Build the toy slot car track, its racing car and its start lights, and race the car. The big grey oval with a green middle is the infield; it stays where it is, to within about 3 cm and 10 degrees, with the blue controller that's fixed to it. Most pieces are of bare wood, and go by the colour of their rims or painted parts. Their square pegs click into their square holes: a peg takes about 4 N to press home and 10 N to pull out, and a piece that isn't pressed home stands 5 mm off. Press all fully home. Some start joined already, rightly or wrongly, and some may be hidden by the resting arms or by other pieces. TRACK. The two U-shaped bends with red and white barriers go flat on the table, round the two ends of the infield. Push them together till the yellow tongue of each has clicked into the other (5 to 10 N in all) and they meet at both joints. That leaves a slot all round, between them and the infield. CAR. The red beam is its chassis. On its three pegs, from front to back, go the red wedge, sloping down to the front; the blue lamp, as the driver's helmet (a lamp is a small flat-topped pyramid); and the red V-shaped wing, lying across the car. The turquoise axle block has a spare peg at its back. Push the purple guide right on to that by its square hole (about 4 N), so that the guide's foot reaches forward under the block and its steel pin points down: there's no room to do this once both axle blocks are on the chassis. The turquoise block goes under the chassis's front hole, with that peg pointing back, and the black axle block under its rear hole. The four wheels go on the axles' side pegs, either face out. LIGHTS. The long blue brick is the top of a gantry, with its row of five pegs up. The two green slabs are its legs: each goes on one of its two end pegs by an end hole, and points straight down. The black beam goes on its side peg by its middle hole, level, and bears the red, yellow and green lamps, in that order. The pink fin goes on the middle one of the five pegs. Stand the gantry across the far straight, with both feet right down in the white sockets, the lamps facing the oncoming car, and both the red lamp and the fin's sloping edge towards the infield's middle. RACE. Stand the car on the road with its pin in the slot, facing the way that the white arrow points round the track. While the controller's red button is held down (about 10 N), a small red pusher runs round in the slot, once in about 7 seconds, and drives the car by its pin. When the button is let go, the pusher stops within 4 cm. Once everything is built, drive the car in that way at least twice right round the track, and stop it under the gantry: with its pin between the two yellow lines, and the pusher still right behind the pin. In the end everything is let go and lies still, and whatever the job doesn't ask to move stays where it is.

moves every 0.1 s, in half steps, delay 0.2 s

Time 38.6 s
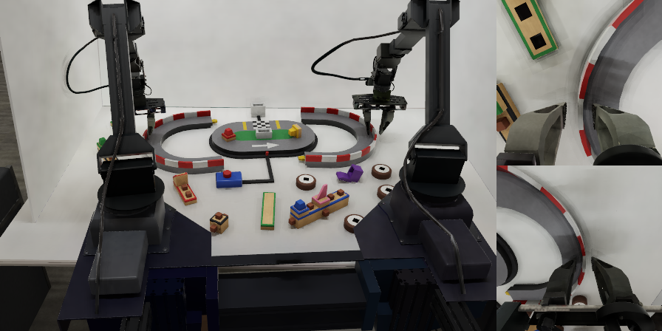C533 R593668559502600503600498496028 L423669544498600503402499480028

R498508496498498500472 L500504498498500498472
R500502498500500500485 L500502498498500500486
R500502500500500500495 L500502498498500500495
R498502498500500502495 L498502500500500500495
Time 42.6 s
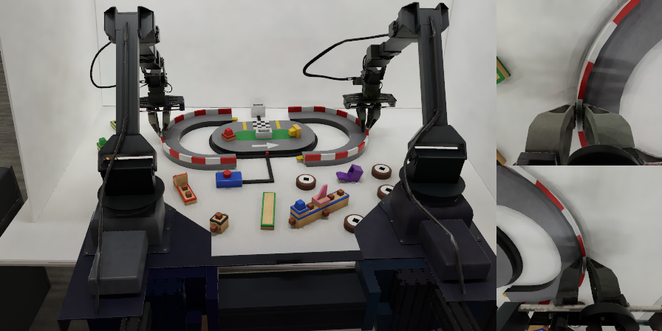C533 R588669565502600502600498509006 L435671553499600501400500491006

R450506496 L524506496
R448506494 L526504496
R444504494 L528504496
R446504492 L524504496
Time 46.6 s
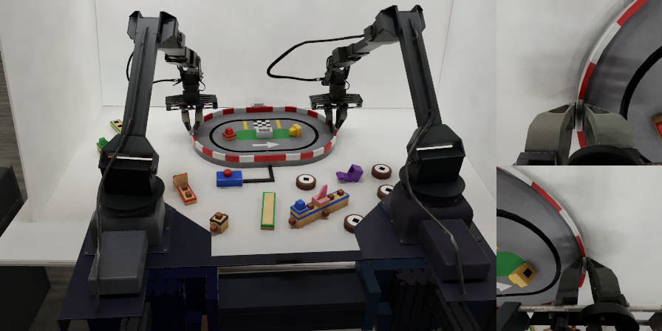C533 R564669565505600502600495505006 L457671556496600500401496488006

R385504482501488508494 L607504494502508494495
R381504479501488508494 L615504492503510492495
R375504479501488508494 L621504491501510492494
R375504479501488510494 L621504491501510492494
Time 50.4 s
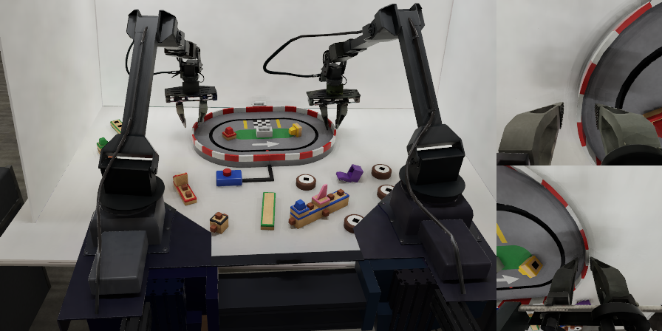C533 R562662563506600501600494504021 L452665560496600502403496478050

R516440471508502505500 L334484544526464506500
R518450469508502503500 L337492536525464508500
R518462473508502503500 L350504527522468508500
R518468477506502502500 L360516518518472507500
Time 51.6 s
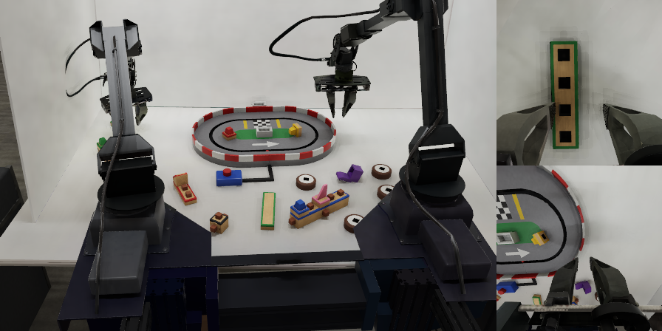C533 R564649552503600505600497503021 L406672571485597520417499444053

R504496500 L476492502
L476490502
L478494500
L484496501
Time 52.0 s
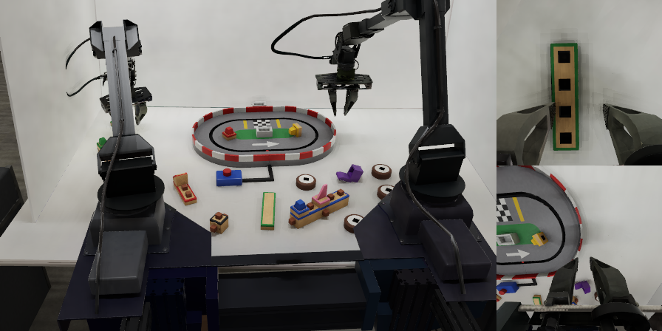C533 R565649553503600506600497502021 L406672571485597521417499444053

L492494501
hold
hold
hold
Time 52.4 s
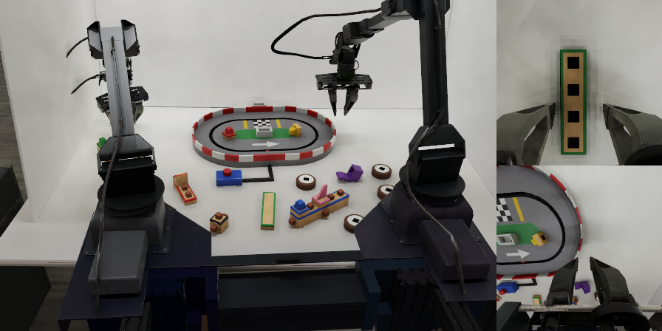C533 R565649553503600506600497502021 L403672571484596521418499442053

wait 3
L492510501
L482520503502500500500
L482528503
L484528501
L490520499
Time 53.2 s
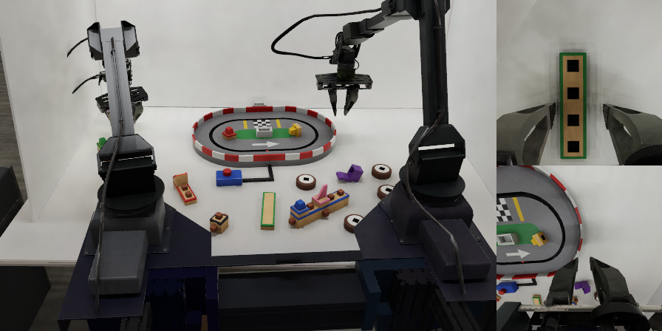C533 R565648553503600506600497502021 L402673572484596522418499443053

L496512500
L498510498
L498506498
L496506498
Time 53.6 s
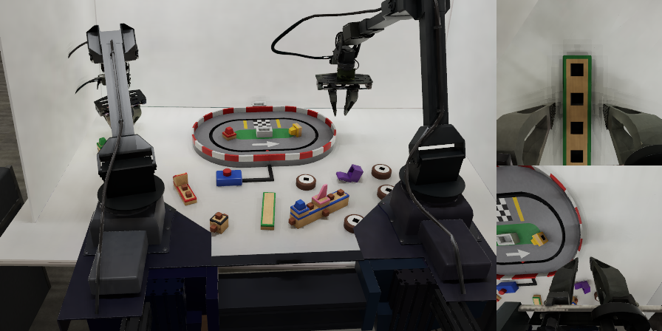C533 R565648553503600506600497502021 L401675572483596522418499442053

L496506498
L498506498500500498460
L498504498500500498460
L498502498500500500461
L500502498500500500470
L498500500500500500470
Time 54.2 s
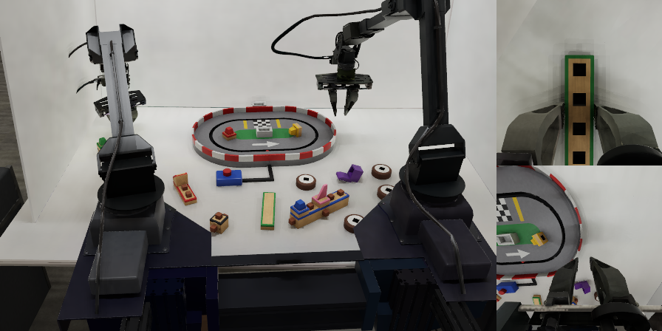C533 R565648553503600506600497502021 L401675572484596523418500442031

L500502498500500500470
hold
hold
L500502496
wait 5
L498504496
hold
hold
hold
L500504496
hold
L500480500
L502460500
L529442486500488498490
L552426478500476496490
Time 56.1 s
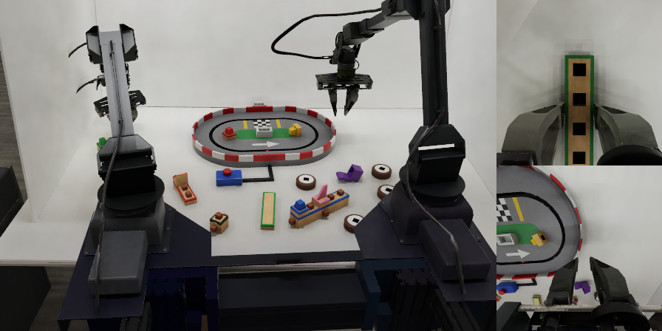C533 R565648553503600506600497502021 L401675572484596522418500442031

L589432456498460494490
L623448441496450494490
L632466419496446496490
L627472411496446500490
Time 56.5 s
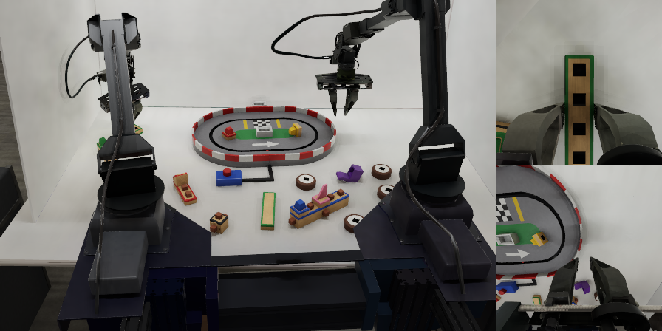C533 R565648553503600506600497502021 L409668565484597516432501426031

L610480398498446502490
L598484389498446504490
L587492380500448506490
L581500376499448508490
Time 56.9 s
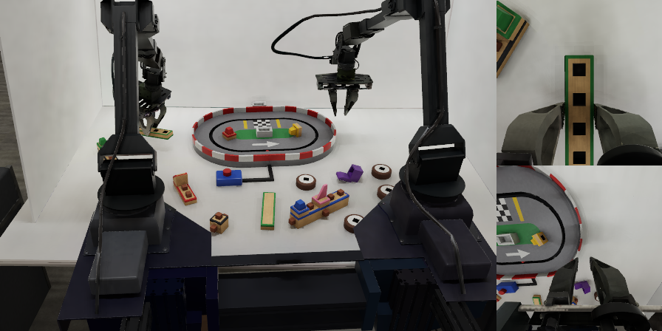C533 R565648553503600506600497502021 L430665548480598506465499406031

L565508384501456510490
L552516392501462510490
L534526420499474508490
L522536441500484506490
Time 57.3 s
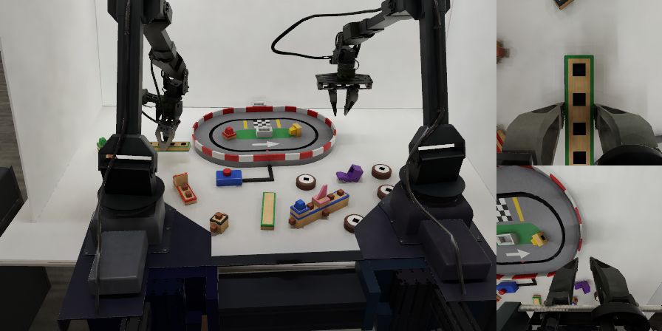C533 R565648553503600506600497502021 L442666528475597500498499400031

L511540465498492504490
L506540478
L503532486
L505520486
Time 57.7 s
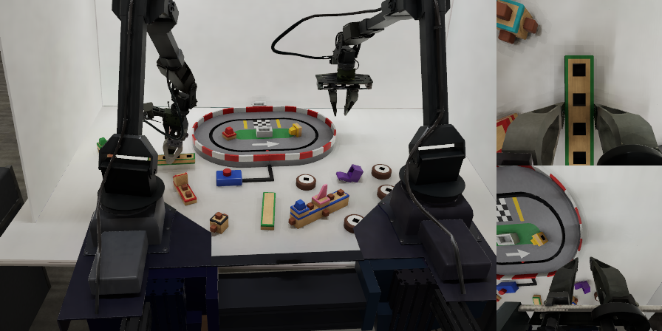C533 R565648553503600506600497502021 L446671521473596499510501400031

L503512486
L505510486
L503510486
L505510486
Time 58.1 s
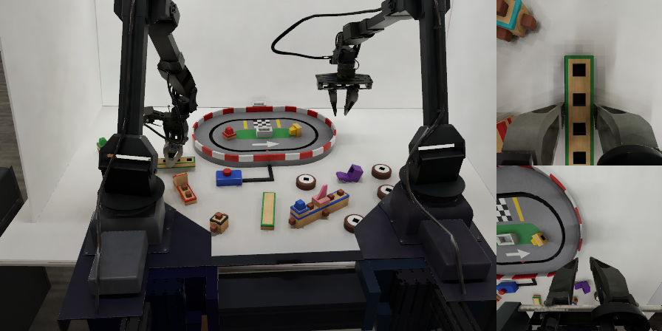C533 R565648553503600506600497502021 L445673521473596498510501400031

L503508488
L501504492
L500502496
hold
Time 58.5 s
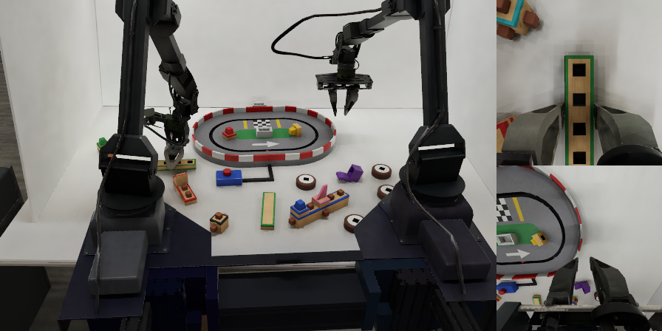C533 R565648553503600506600497502021 L446674519472596497509500400031

hold
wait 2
L500504500502504498490
L502506504504508498490
L500510502504506500490
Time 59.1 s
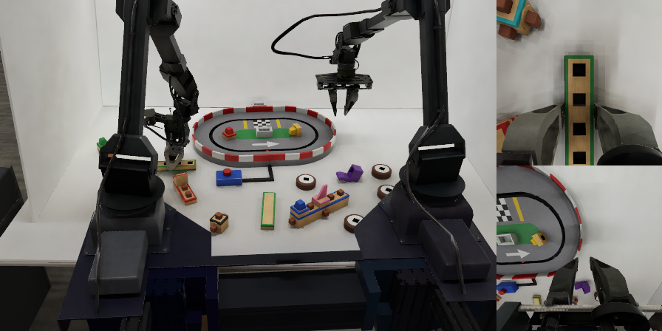C533 R565648553503600506600497502021 L446674519472596497509499400031

L500510502
L500508500
L500506500
L500506498
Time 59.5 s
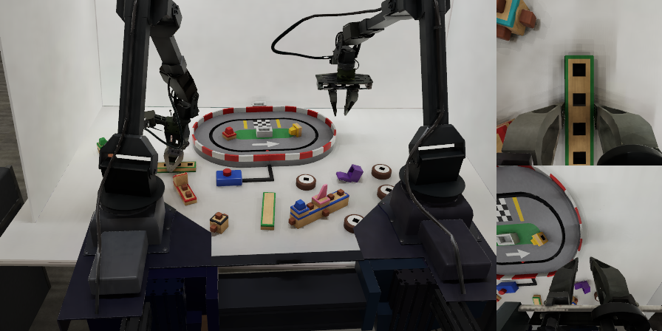C533 R565648553503600506600497502021 L446676519472596499506501400031

L500506498
L502504498
L500506498
L500506498
L500506498
L500502498
L500500502
R500500502502500500532 L500500500502500500519
R500500500502500500532 L500500500502500500519
R500500500500500500519 L500500500500500500515
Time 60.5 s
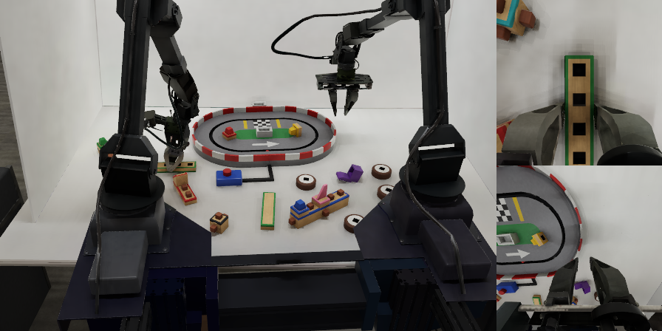C533 R565649553503600506600497502027 L446676519471596499506501400032

hold
hold
hold
hold
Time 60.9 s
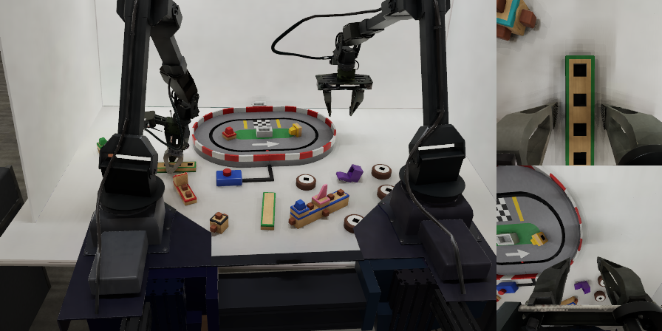C533 R565649553503600506600497502052 L446676519471596499506501400048

R497502492498502504500 L506478502
R493508483496504506500 L512460501
R490514467491508509500 L528446506498520498500
R489516455487510511500 L538442507496538498500
R485520437481514515500 L552452504490562497506
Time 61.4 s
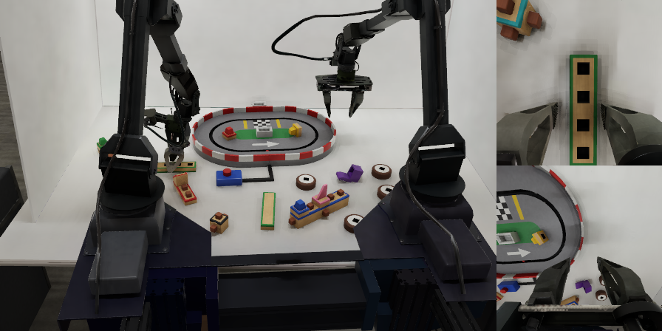C533 R564650551501600504600499501052 L447673518471596498504499400048

R483524427479516516500 L560460502486580497506
R480524414475520518500 L566468501482588497500
R479522408472522520500 L564470501482590497500
R477518406472526520500 L564474501484590497500
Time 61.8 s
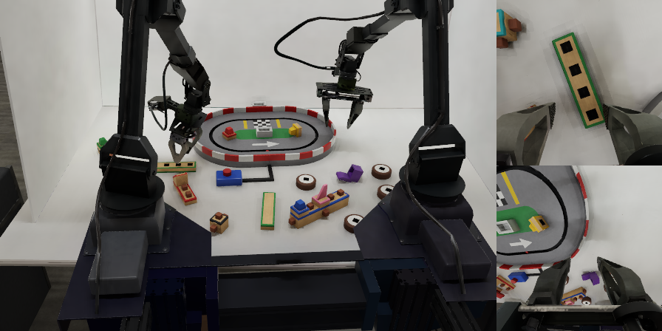C533 R561653540492600494599508493052 L456666517473596501463490408053

R479514406471528518500 L564476499486590497500
R479512402469528516500 L564476497486590497500
R479510404469530516500 L565476495486590497500
R481506400469530516500 L565476495488590497500
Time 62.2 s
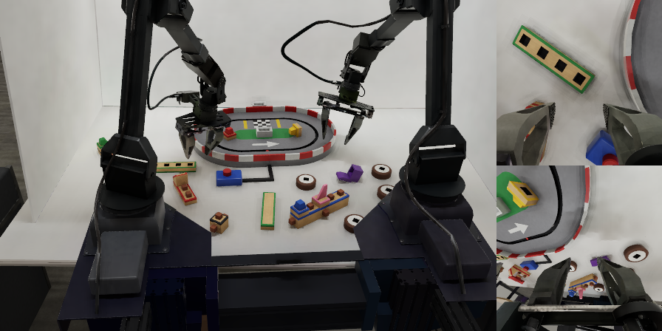C533 R557655525479596481596516476052 L466664514475597503418481446053

R481504400469532516500 L565476493488590497500
R483502401467534514500 L565478491488590497500
R481500400465534511500 L563478489488590497500
R483498401465536509500 L561480486488590497500
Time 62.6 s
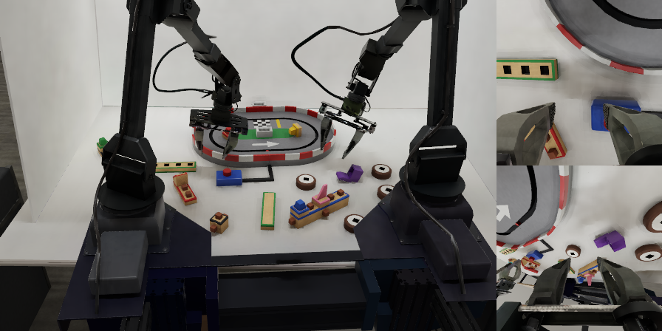C533 R553655509466589470588519457052 L476661511479598505402479504053

R483498401465536507500 L563478487488590497500
R485498405468536506500 L563478485490590497500
R486500411468534506500 L564480481490592497500
R488502419472532504500 L562480478490592497500
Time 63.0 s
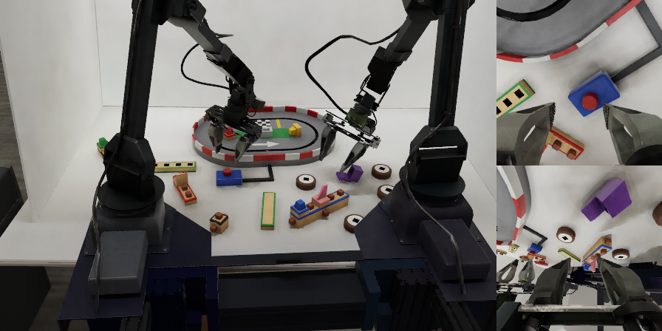C533 R550654493454581463576514436052 L485660506483598506422483560053

R487504425472528502500 L562480478490590495500
R487510437478522500500 L560480476490590495500
R486516445480518501500 L560480476490590495500
R483522457486510499500 L558482472492590497500
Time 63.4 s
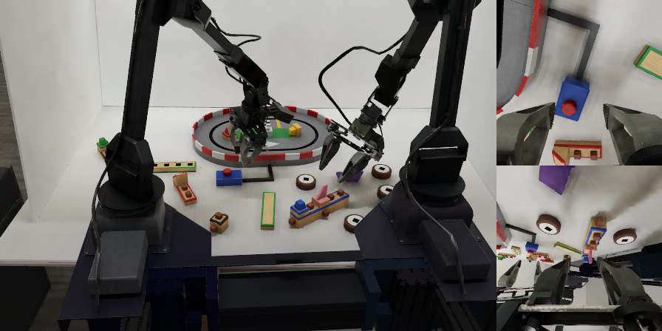C533 R547653481445574462562505422052 L495658501487599506477491597053

R481526462490504499500 L560482468492592495500
R480528466490500499500 L559482466492592495500
R482530467490500499500 L557482466492590495500
R486526467490498499500 L553484464492590495500
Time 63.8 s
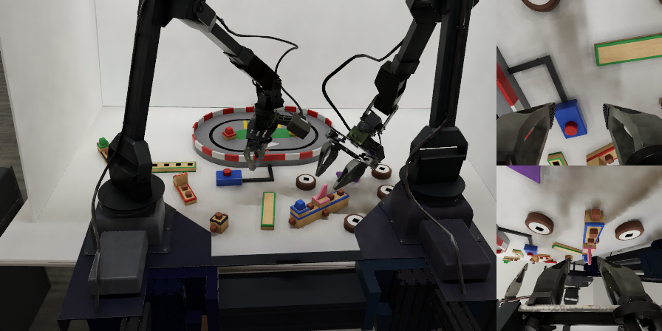C533 R545655478443573463557504418052 L502657496490599505530498596053

R488524467492498499500 L553484462492592495500
R494518471492498499500 L551486460494590496500
R498512472490498499500 L551488456494590496500
R502510476490498499500 L550488453494592496500
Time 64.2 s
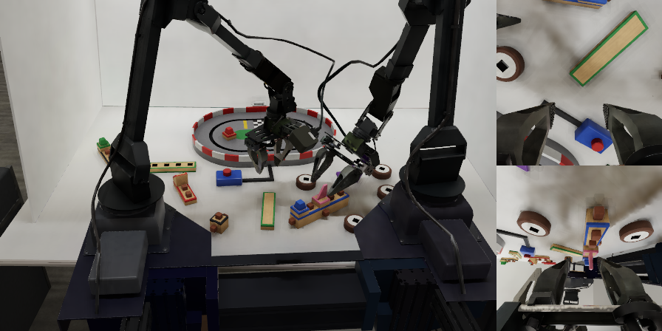C533 R542658476443573463558504418052 L510656489493600503578504562053

R502508476492498499500 L546488451492592495500
R502510476492498499500 L544490451494592496500
R502508476490498499500 L538492449494590496500
R501506482492500499500 L538494447494590496500
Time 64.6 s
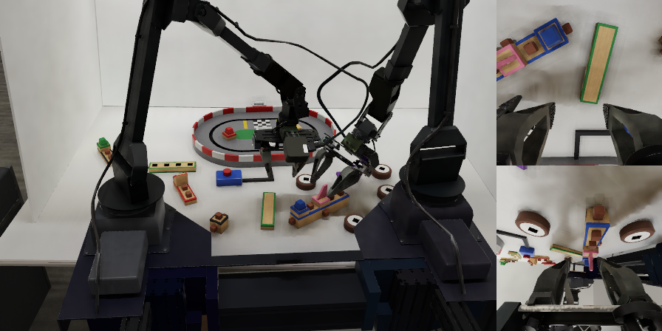C533 R542659476443573463558503418052 L519656481495600502600505506053

R501504488 L534498444494590496500
R500502494 L530500446494584496500
L526502450494578496500
L521508457496564496500
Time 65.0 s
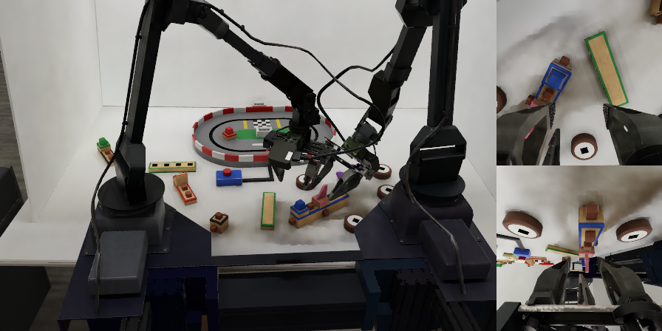C533 R542660473443572460558500418052 L526656472497600500586503449053

L517514463496554498500
L510524477498532500500
L503534486498512500500
L498524496
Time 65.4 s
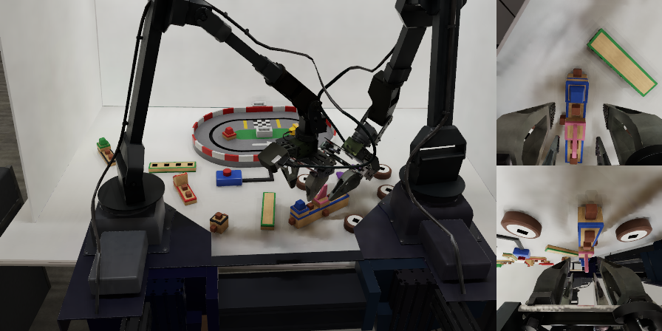C533 R542660473443572460558500418052 L530657465499600499559500419053

L498514498
L498506498
L498506498
L498506498
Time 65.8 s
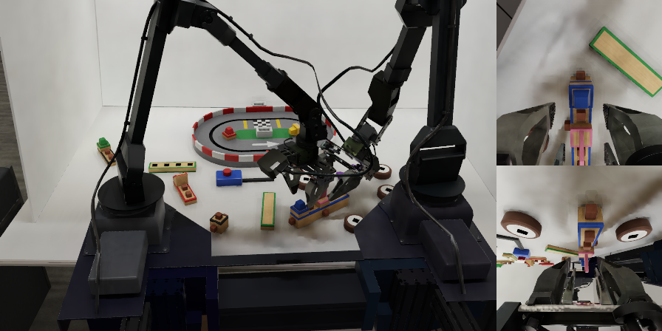C533 R542660473443572460558500418052 L530660464499600499557500418053

L498504498
hold
hold
hold
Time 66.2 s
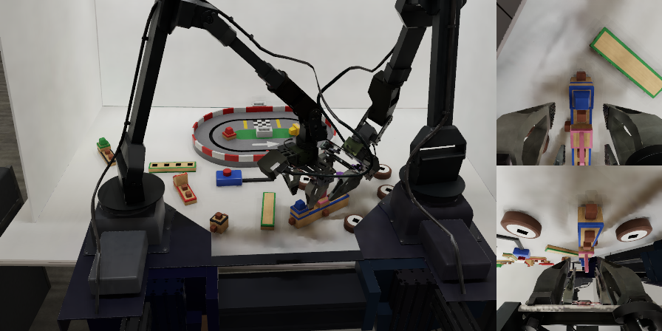C533 R542660473443572460558500418052 L530661463499600499557499418053

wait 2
R491514485 L498512502
R480528474498498500500 L496522504498500502500
R472538470 L496530504
R470540474 L498532504
R475532480 L500528506
R481526485 L500522504
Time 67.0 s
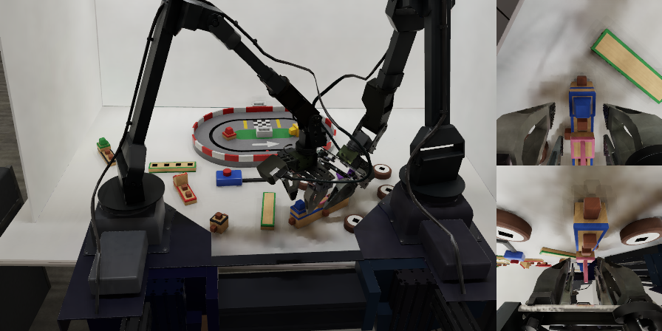C533 R538665469443571459559500419052 L530665463498600498556499417053

R491516491 L498512506
R498508496 L498504504
L498500504
L498500504
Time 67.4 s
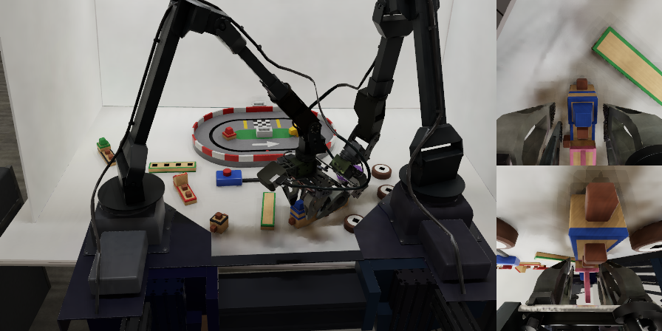C533 R535668467443571459558499419052 L530668463498600498556499417053

L500498506
L498500504
R500500498500498500460 L500498506500498500460
R500500500500500500460 L498500500500500500460
R500500500500500500460 L500500502500500500460
